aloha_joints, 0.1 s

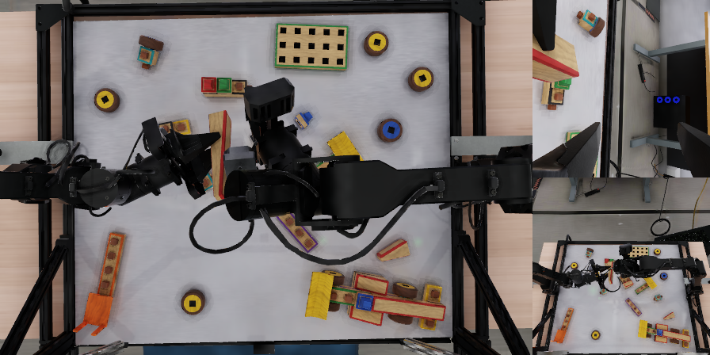R joints 2 111 112 -56 48 -28, 111 9 280, 73 41 -55, 59 4 81, 51. L joints -2 80 25 54 -27 -120, 61 71 215, 42 -91 0, -45 -21 -87, 31. Camera 0 -11 858, 0 0 -100, -1 -100 0
[-0.033, 1.394, 0.436, 0.942, -0.469, -2.091, 0.39, 0.042, 1.937, 1.948, -0.972, 0.841, -0.493, 0.64]

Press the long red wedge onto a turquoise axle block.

[-0.029, 1.382, 0.440, 0.936, -0.473, -2.108, 0.00, 0.189, 1.914, 1.867, -0.897, 0.901, -0.543, 0.65]
